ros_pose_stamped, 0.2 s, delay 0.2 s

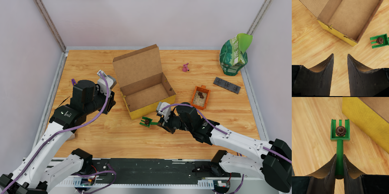R 181 -37 111, 33 79 -51, 93 -37 2, 13. L 240 173 222, 67 -47 -57, -57 -82 0, 23. Camera -162 10 956, 50 2 -87, 1 -100 -1
right_pose: {position: {x: 0.1814, y: -0.0374, z: 0.1106}, orientation: {x: -0.719, y: -0.490, z: -0.413, w: 0.270}}
right_gripper: {position: 0.0128}
left_pose: {position: {x: 0.2396, y: 0.1731, z: 0.2221}, orientation: {x: 0.845, y: -0.266, z: 0.442, w: 0.140}}
left_gripper: {position: 0.0232}

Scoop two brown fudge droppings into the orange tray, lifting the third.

right_pose: {position: {x: 0.1795, y: -0.0017, z: 0.0902}, orientation: {x: -0.687, y: -0.521, z: -0.406, w: 0.304}}
right_gripper: {position: 0.0000}
left_gripper: {position: 0.0240}
